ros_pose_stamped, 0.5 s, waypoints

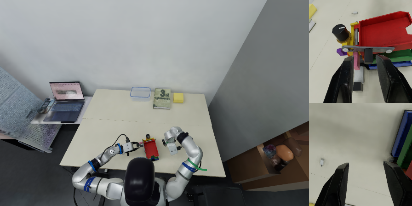R 280 -134 148, 12 -2 -99, -34 94 -6, 40. L 258 77 161, 39 -79 -46, -91 -27 -31, 24. Camera -48 -63 1021, 62 3 -79, 2 -100 -2
right_pose: {position: {x: 0.2796, y: -0.1339, z: 0.1479}, orientation: {x: -0.174, y: 0.983, z: -0.019, w: 0.056}}
right_gripper: {position: 0.0396}
left_pose: {position: {x: 0.2579, y: 0.0773, z: 0.1610}, orientation: {x: 0.634, y: -0.575, z: 0.482, w: 0.189}}
left_gripper: {position: 0.0244}

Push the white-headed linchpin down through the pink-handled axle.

right_pose: {position: {x: 0.3164, y: -0.1811, z: 0.1244}, orientation: {x: -0.148, y: 0.984, z: -0.032, w: 0.098}}
right_gripper: {position: 0.0394}
left_pose: {position: {x: 0.2655, y: 0.0681, z: 0.1801}, orientation: {x: 0.667, y: -0.543, z: 0.462, w: 0.217}}
left_gripper: {position: 0.0290}
